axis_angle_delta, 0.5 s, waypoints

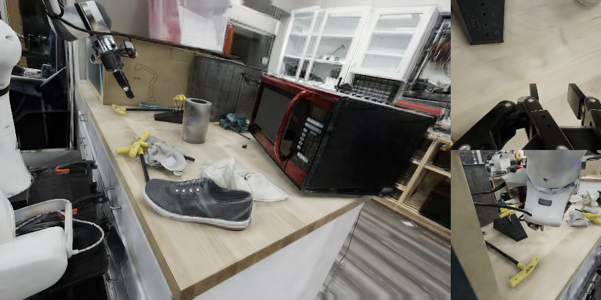R 390 300 108, 37 -45 -81, -41 -86 29, 38. Camera 129 -654 313, 61 70 -38, 79 -59 19

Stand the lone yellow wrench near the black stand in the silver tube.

position: -3.7 7.6 -1.5; rotation: 0.60 0.04 -0.80 57.1; gripper: 3.7
